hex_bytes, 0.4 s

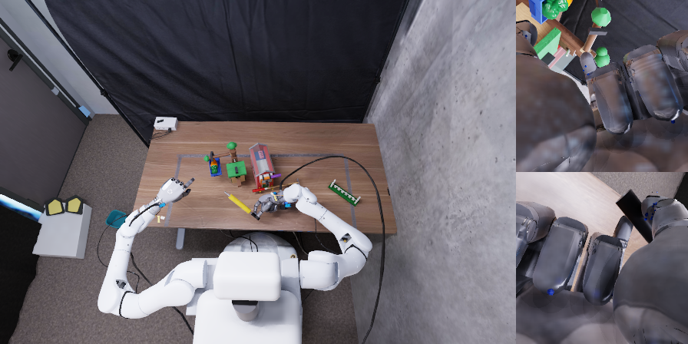R -34 1345 432, -46 50 -73, 17 -76 -63, 14, tips -53 -151 231, -51 -173 231, -28 -145 135, -6 -146 132, 13 -153 122. L -355 1192 545, 20 68 71, 39 -72 57, 48, tips -75 138 219, -75 197 220, -37 152 123, -16 154 122, 3 162 113. Camera 1455, -2 89 46, 100 2 0

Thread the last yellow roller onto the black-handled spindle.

99C87767F94D7A4875FFF8008008008008008008008008008008008008008008009BB85F77783D6F66D872C7FA7F38017FA80E801800800800800800800800800800
